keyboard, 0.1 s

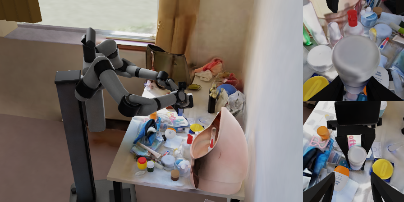R 164 1051 1504, -7 69 72, 99 -1 11, 50. L 167 1132 1548, 16 50 -85, -98 1 -18, 29. Camera 1287, 0 56 83, 100 0 0

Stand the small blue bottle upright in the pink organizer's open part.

R> w2 q1 L> a1 s1 x11
